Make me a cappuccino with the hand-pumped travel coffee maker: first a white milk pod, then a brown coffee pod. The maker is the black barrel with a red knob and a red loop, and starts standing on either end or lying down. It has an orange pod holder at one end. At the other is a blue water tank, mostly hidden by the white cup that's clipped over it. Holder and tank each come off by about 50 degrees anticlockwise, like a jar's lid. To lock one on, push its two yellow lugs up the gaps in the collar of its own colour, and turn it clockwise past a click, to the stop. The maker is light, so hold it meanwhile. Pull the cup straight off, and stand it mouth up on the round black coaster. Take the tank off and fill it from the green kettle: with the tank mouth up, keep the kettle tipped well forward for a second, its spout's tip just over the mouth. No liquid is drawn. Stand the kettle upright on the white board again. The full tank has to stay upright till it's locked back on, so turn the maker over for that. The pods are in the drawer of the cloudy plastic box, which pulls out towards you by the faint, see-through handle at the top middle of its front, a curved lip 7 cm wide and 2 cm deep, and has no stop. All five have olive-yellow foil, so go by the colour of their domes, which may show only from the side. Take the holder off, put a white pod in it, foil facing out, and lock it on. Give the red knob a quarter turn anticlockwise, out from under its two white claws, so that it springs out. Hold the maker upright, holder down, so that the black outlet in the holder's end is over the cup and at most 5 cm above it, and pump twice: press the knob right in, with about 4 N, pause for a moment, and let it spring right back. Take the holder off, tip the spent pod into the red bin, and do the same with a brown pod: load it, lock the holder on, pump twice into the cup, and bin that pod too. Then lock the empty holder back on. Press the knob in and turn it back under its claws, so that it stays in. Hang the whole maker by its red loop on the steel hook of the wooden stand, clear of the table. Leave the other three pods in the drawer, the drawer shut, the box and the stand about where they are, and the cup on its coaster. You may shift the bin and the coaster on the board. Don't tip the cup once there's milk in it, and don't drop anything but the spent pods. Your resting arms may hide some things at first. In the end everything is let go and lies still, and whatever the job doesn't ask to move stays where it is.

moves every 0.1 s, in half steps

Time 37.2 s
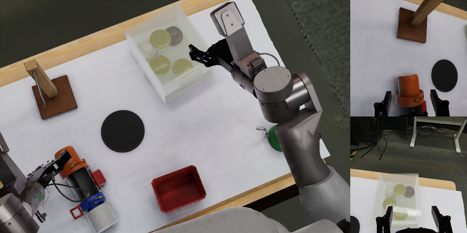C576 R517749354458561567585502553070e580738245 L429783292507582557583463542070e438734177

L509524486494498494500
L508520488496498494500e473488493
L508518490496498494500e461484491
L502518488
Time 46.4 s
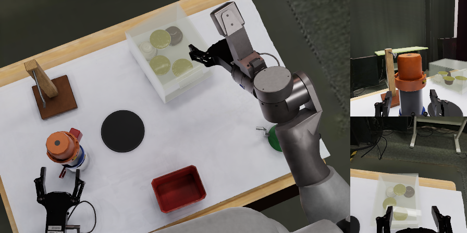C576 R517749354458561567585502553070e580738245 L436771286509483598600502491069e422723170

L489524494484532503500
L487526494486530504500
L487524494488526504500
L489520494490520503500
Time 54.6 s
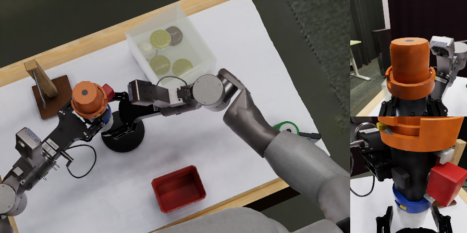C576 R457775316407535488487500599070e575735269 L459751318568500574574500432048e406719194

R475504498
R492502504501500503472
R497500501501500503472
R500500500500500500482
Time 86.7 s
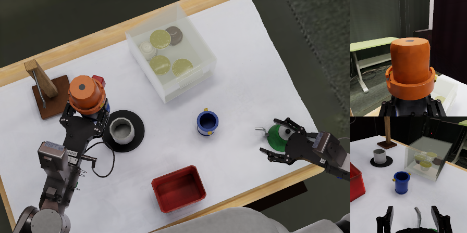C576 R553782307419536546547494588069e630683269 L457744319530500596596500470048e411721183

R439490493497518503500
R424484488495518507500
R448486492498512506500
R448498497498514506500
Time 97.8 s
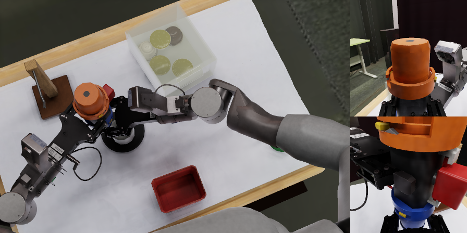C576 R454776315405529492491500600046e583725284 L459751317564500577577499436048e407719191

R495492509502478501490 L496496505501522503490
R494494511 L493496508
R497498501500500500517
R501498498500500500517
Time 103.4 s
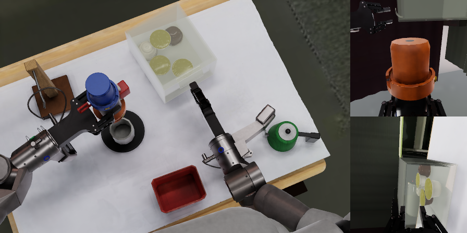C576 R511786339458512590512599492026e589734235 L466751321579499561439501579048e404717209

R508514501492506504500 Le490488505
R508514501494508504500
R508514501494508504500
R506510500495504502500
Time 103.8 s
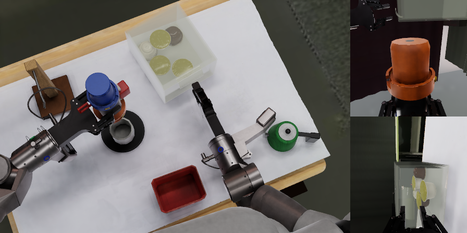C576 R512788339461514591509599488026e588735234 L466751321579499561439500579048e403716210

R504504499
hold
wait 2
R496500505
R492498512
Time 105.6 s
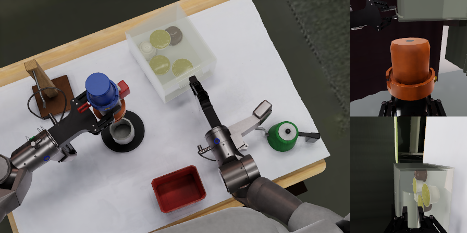C576 R510788344461515591508599487018e586736237 L466751321579499561439500579048e403716210

R498498499500500500491
R498498499
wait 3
R502500494
R506500487
R516502472
R525502460
R533502448
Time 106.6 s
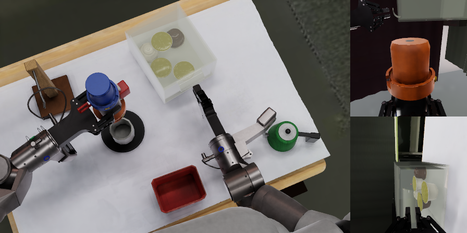C576 R512788339461515591508599487008e588734234 L466751321579499561439500579048e403716210

R539502444
R542504440
R500500500
R500500500
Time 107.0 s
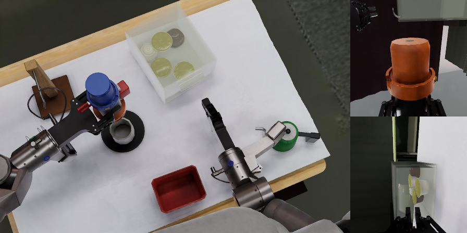C576 R517788332461516591508599486007e593731229 L466751321579499561439500579048e403716210

R501488498
R508504488
R503502499
hold
hold
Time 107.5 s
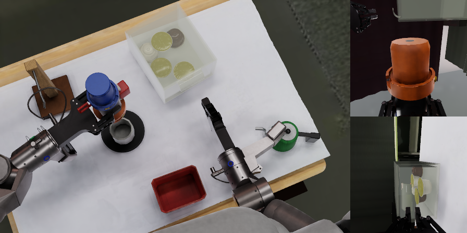C576 R517788331461516591508599487007e593731229 L466751321579499561439500579048e403716210

R493502521502500501521
R485504537502500501521
R484500535502500501514
R484500526
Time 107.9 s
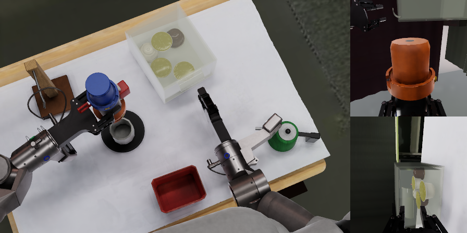C576 R515788336461515591508599488027e591733232 L466751321579499561439500579048e403716210

R484502522
R484500522
R488500517
R489500513
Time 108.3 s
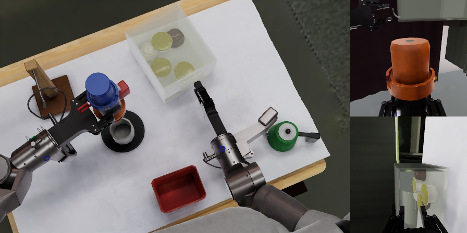C576 R513788340461515591508599488028e588735235 L466751321579499561439500579048e403716210

R490500511
R490500511
R490500509
R491500507
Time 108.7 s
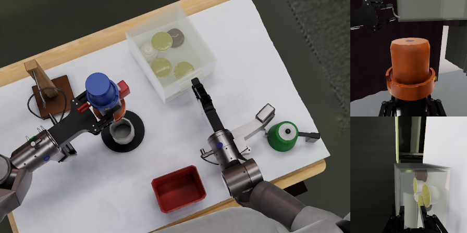C576 R512788342461515591508599488028e587735236 L466751321579499561439500579048e403716210

R493500508
R494500504500500500480
R496500501500500500480
R498502499498500499488
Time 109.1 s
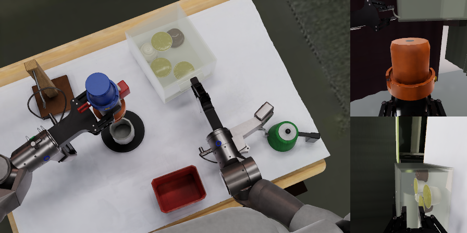C576 R511788343461514591508599488021e586736237 L466751321579499561439500579048e403716210

R498502499498500499488
R498502499500500500488
hold
hold
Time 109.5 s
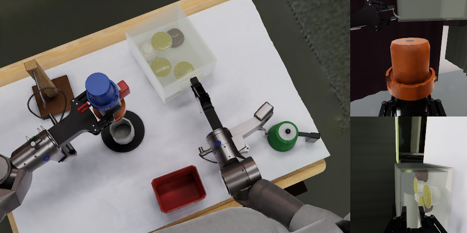C576 R511788343462515591508599488021e586735236 L466751321579499561439500579048e403716210

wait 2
R502502494
R506504489
R514504477
R519506469
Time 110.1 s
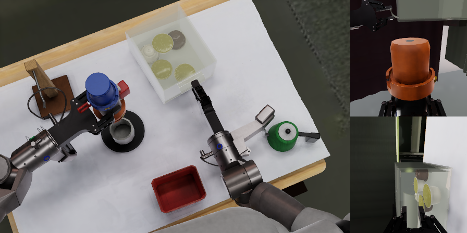C576 R511788341461514591508599488020e587735235 L466751321579499561439500579048e403716210

R526506461
R533506454
R539504450
R537500449498500499495
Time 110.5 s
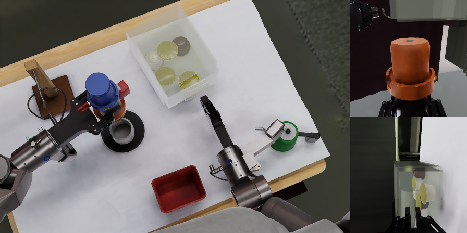C576 R517789331461515591508599488008e592732229 L466751321579499561439500579048e403716210

R537500449
R537500447e520476456
R500500500
R500500500
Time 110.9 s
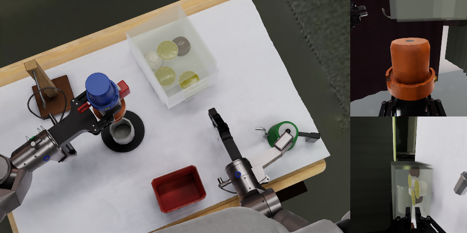C576 R521790325461517591509599486007e595729224 L466751321579499561439500579048e403716210

R503488499
R508502490
hold
hold
hold
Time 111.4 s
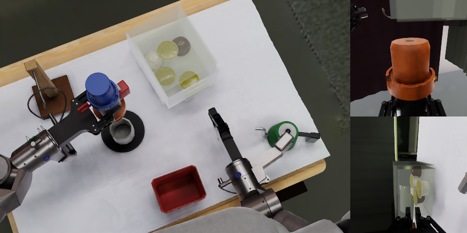C576 R521789325461515591508599487007e595729223 L466751321579499561439500579048e403716210

R492494518502500501523
R477492534502500501523
R479492529502500501515
R481494523
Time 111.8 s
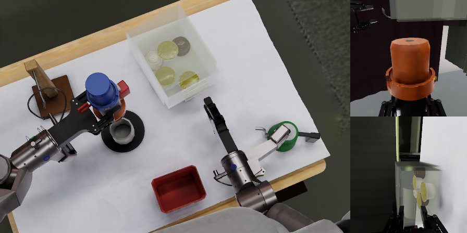C576 R519788330461514591508599488030e593731226 L466751321579499561439500579048e403716210

R483502524
R483498526
R485498520
R486498516
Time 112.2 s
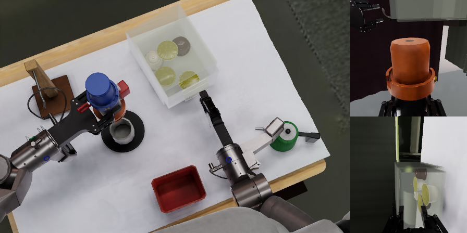C576 R516788333461514591508599488030e591732229 L466751321579499561439500579048e403716210

R488498515
R489498513
R490500509
R490500509
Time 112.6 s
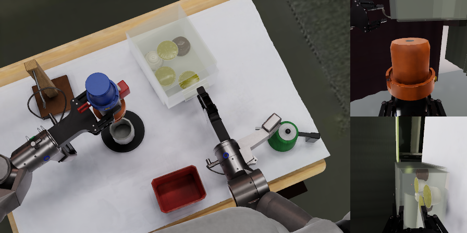C576 R515788336461514591508599488030e589733231 L466751321579499561439500579048e403716210

R490500511
R490498511
R494498506502500501479
R497500501500500500479
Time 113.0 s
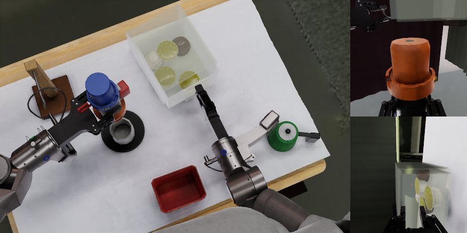C576 R514788338461514591508599488024e588734231 L466751321579499561439500579048e403716210

R498500499500500500486
R498500499500500500486
R498500499500500500486
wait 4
R502500494
R505500491
R514502479
R523502472
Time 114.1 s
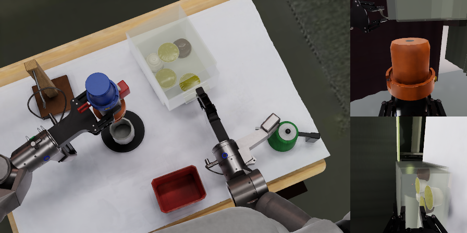C576 R515787335461514591508599489024e590733230 L466751321579499561439500579048e403716210

R530504462
R532502458
R535504455
R536504451
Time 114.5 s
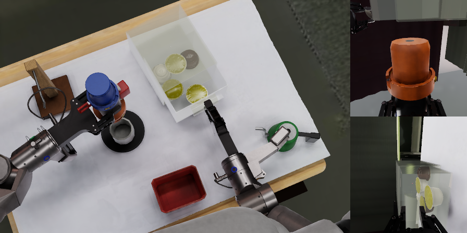C576 R520787327461513591507599489023e594730224 L466751321579499561439500579048e403716210

R537504449
R536504451
R525504471
R523504476e505486474
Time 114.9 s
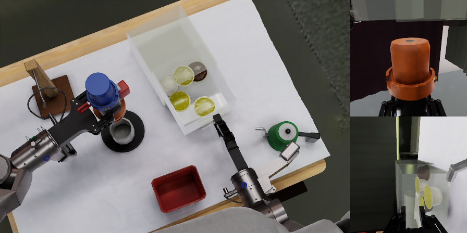C576 R524787319461513591508599489023e597726219 L466751321579499561439500579048e403716210

R524502473e505484472
R525504471
R515504482
R513504488
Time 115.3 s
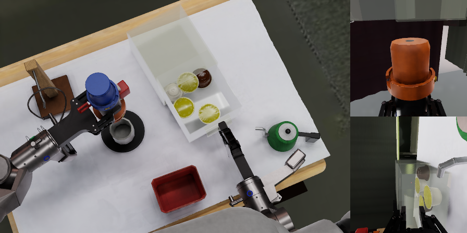C576 R527787315461514591508599489023e598724216 L466751321579499561439500579048e403716210

R513504486
R513504486
R513504488
R512504489
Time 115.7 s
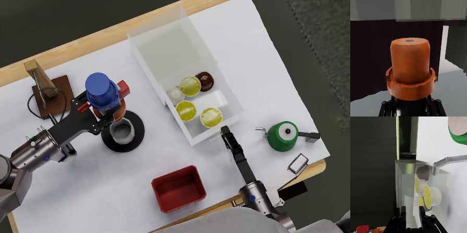C576 R529787312461513591508599489023e599723214 L466751321579499561439500579048e403716210

R512508491
R512510491
R509512493
R508510494498500499514
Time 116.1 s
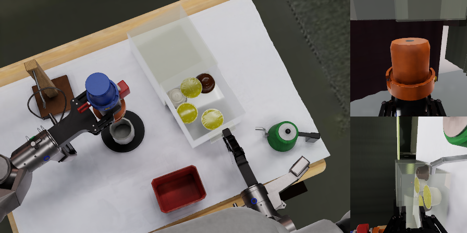C576 R530788310461513591507599489024e599722214 L466751321579499561439500579048e403716210

R507508498498500499513
R504504499501500498510
R504502501
hold
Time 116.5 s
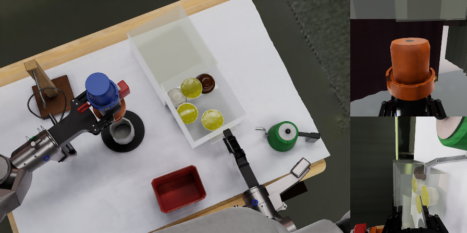C576 R530789310461514591508599488034e599722214 L466751321579499561439500579048e403716210

hold
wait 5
R510488476503496497505
R522478450506492494505
R509462456513484486512
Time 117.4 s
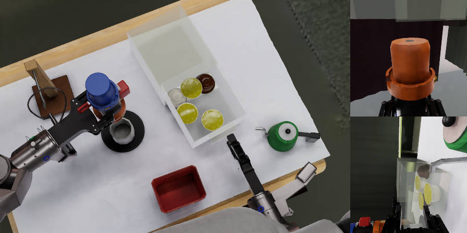C576 R532786305458511590513599494040e603719213 L466751321579499561439500579048e403716210

R489448477521480482510
R478440490523478483516
R475444487521476482512
R471450492522476480516
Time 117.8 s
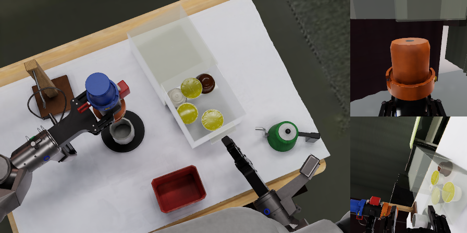C576 R528774303445503583526596514059e610715215 L466751321579499561439500579048e403716210

R468458495524476481511e520490515
R461468501523476483508e512500519
R461476510521478482500
R452480515523478483500
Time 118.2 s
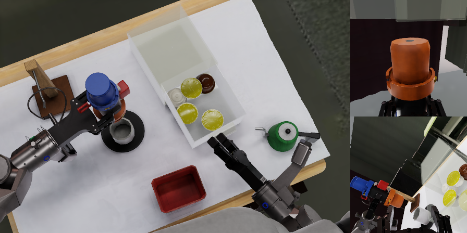C576 R520768303431499573535587535068e613714221 L466751321579499561439500579048e403716210

R448484516525478483500
R445492519524478481500
R442498520524478481500
R442498522523476483500
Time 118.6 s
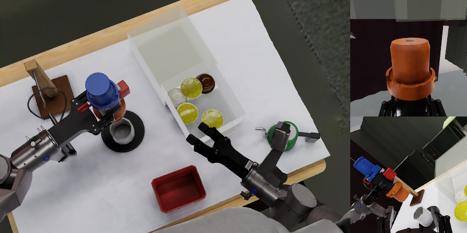C576 R509766307420497560539574555069e612719230 L466751321579499561439500579048e403716210

R441502524524476481500
R440500526526478481500
R441500524523478483500
R443500525524478481500
